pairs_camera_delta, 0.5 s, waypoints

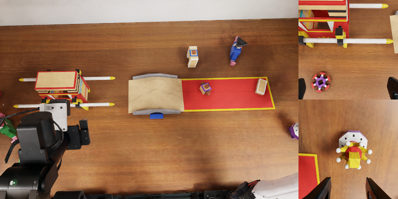R 550 62 656, 0 36 93, 9 93 -35, 38. L -230 69 614, -4 -33 94, 100 -4 3, 89. Camera 793, 0 -36 -93

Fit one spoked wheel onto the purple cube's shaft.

R: position x=-1 y=+5 z=+0 rotation rx=+0.1 ry=+0.0 rz=+0.5 grip=-1 | L: position x=+0 y=+0 z=+0 rotation rx=-0.3 ry=+0.2 rz=+0.0 grip=+1
